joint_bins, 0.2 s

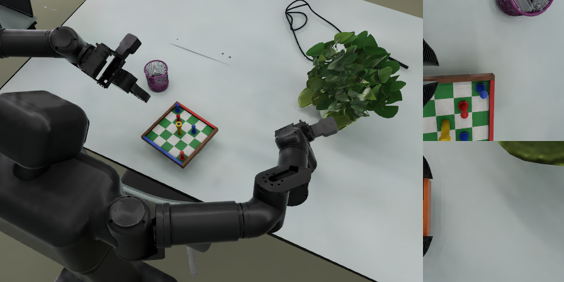R joints 94 -122 -71 -70 -149 11 -48, 567 -502 41, 33 -29 -90, -75 -66 -6, 60. L joints -91 49 -91 -112 149 33 57, 450 58 184, 30 -33 -90, -26 -93 25, 17. Camera -166 -492 1236, 46 23 -86, 44 -90 0

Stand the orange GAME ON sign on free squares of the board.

127 138 121 106 113 118 121 132 140 129 136 115 116 108 124 48
